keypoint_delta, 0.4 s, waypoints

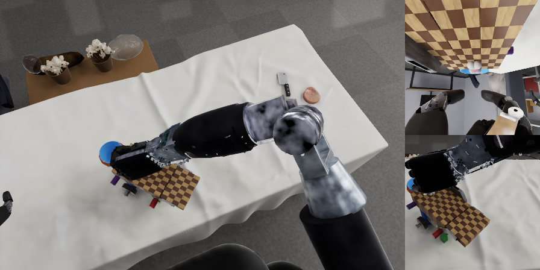R -183 594 241, -69 57 45, -54 1 -84, 23, tips 27 20 143, 16 65 141, 2 26 75, -14 30 76, -32 34 79. L -491 631 172, -19 60 78, -28 -79 54, 34, tips -16 19 141, -5 77 137, 6 33 70, 22 35 69, 39 39 70. Camera 764, 1 89 45, 100 -1 0

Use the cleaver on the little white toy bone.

R623526563528498527504488529t500501500i500499500 L500500500499495503502505497t500500500i500499500r500500500
